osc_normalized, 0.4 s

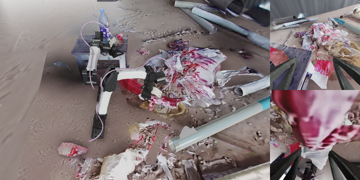R 343 -29 166, 0 23 -97, -41 -89 -21, 66. L 154 287 359, 88 32 -36, 28 -95 -16, 89. Camera 214 -970 1075, 3 74 -67, 100 -5 -1

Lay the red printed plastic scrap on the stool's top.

[0.001, -0.001, -0.001, 0.002, -0.003, 0.004, -0.21, 0.111, -0.115, -0.050, 0.050, 0.004, -0.192, -1.00]
